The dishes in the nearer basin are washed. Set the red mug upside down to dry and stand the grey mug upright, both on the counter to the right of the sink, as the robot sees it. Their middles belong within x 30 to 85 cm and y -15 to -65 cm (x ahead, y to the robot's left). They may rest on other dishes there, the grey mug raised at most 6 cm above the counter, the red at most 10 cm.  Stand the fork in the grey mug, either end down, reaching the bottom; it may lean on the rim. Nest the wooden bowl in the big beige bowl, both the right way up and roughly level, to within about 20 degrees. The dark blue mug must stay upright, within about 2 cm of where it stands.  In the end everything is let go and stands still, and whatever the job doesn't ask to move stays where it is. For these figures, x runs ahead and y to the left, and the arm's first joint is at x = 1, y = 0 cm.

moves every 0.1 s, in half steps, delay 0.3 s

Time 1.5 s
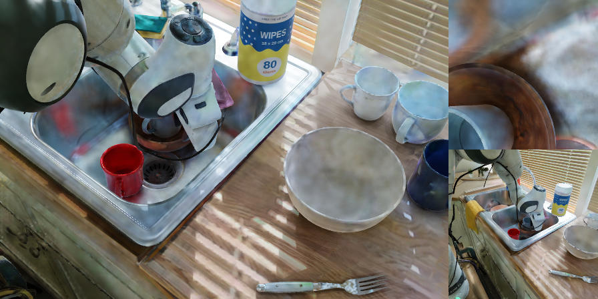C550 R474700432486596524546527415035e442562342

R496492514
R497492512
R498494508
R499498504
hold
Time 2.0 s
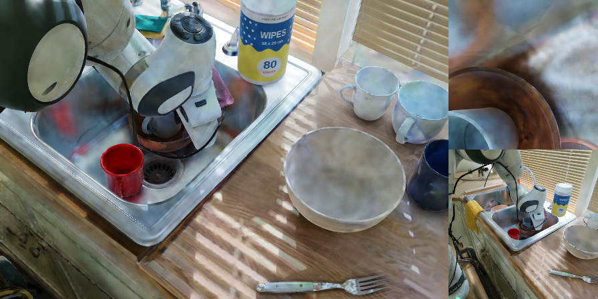C550 R474699434486596525545528415035e442562342

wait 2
R498508499
R498516499
R496534501
R495550503
R492564506
R492572508
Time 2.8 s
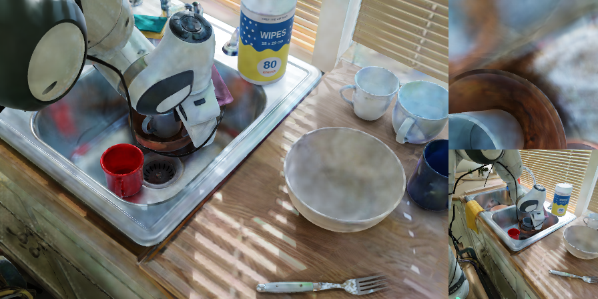C550 R474699435486596526544529415035e442563343

R495566513
R495558517
R499542518
R500530516
R501518511
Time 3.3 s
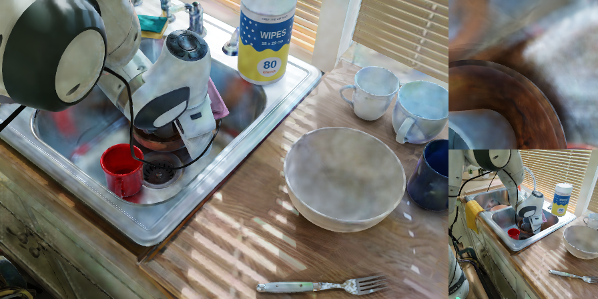C550 R472709435487596525543529414035e445567347

R502510507
R503504505
R501504504
R501504502
R501504502
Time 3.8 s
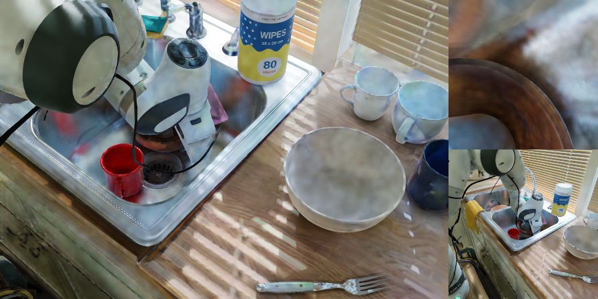C550 R472714437487596525543529414035e446571350

R499504502
hold
hold
hold
hold
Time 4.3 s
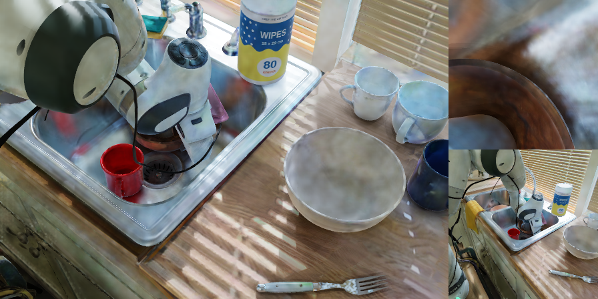C550 R472714437487596525544529415035e447571350

hold
R500500500500500500466
R501500498500500500466
R501500498500500500481
R501498498500500500489
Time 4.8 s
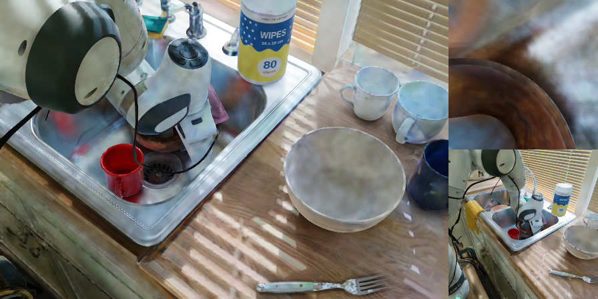C550 R472714437486596525544529415028e447571351

R501498498500500500489
R501498498500500500489
R501492498
R501486498
R501458496
R503428495
R505380489
R509336480
R519304459
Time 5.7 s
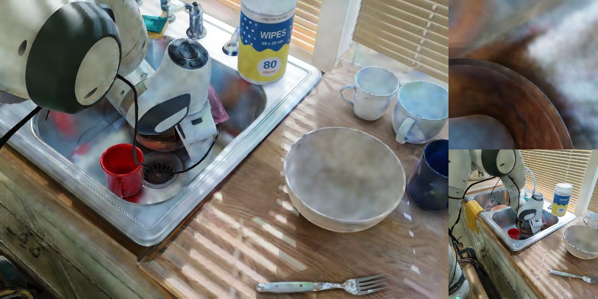C550 R472714437486596526544529415013e446570350

R523288436499506498490
R531294405497510497490
R536308383497512497490
R543322366495512497490
R548332362495512497490
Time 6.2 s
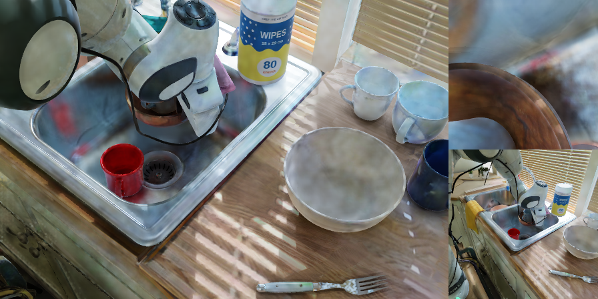C550 R475690437485595527545531416013e440560339

R557344360495514497490
R563352361497514497490
R578368359497514495490
R591380358497512495490
R609394353495514495490
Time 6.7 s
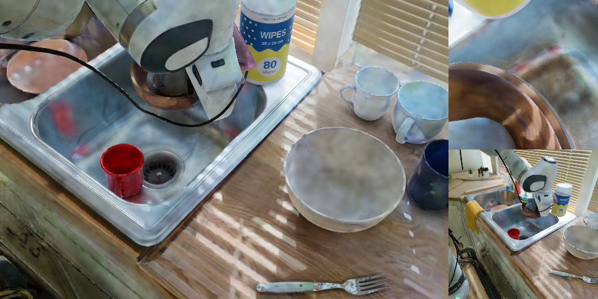C550 R484661418486595527540531413013e428548318

R620402349495514497490
R629410354495514497490
R633416361497514497490
R636430368497514497490
R636442372495514497490
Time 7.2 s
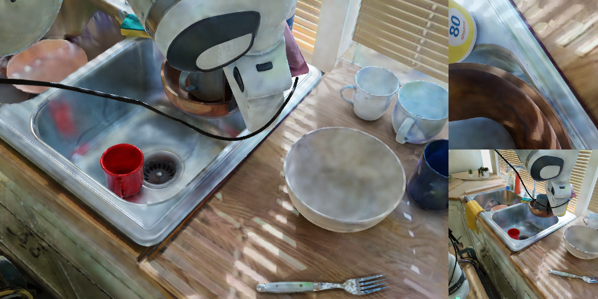C550 R503643395489595528533530410013e422545305

R642458376494512498490
R649472380494512500490
R647490389492510500490
R640502400493510502490
R611522423493510502490
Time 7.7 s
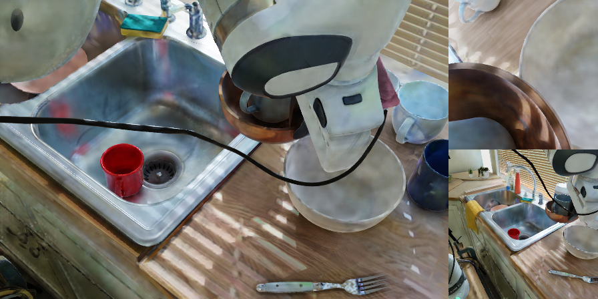C550 R527634372493595530527530409013e426545303

R582536445497508503490
R549546469499506504490
R527548484
R515534489
R511518490
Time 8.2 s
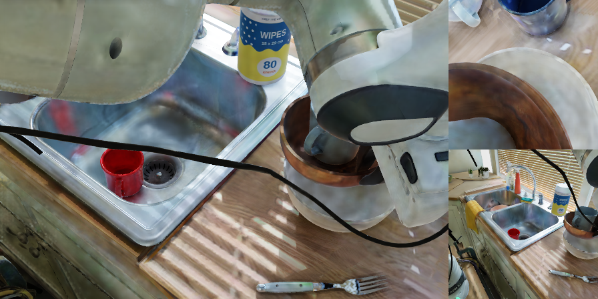C550 R547640356494596527523527407013e438548308

R505500489
R503488488
R501484488
R499484487
R499484487
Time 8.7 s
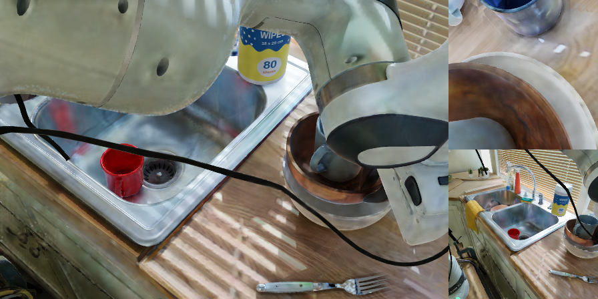C550 R550648356493596526523527406013e443550311

R499484489
R499484489
R498484493
R495486497
R494488498
R492494498
R492498498
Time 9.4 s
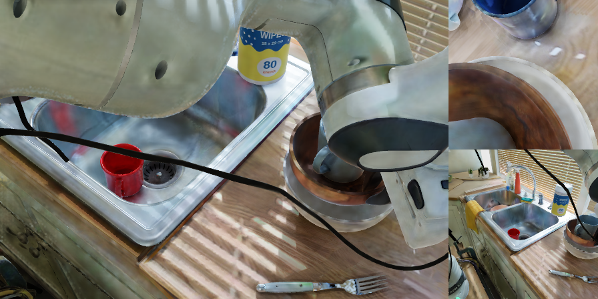C550 R551647355494596527521527406013e443550310

R494502498
R496502499
hold
hold
hold
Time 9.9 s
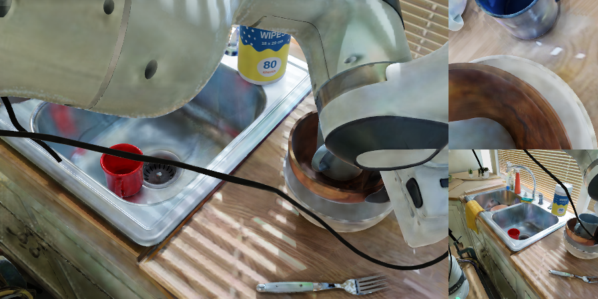C550 R550646354494596527521528406013e441550310

hold
R504502499
R505506497497500497490
R509514496
R512522493493500496490
R515532491491500494490
R517540490491500494490
R517542492491498494490
